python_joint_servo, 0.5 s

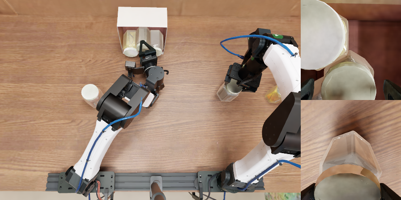R joints -9 112 89 -72 -2 15, 348 -303 100, -8 3 -100, -41 -91 0, 64. L joints -35 147 74 74 -53 -89, 530 53 74, 95 31 1, -1 1 100, 76. Camera 63 35 791, 31 -2 -95, 0 -100 2
right.servo_j([-0.150, 1.961, 1.555, -1.255, -0.027, 0.265])
right.gripper.move(0.064)
left.servo_j([-0.608, 2.559, 1.294, 1.295, -0.917, -1.553])
left.gripper.move(0.076)

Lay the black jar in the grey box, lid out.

right.servo_j([-0.117, 1.845, 1.508, -1.209, -0.020, 0.299])
right.gripper.move(0.023)
left.servo_j([-0.668, 2.325, 1.003, 1.167, -0.921, -1.646])
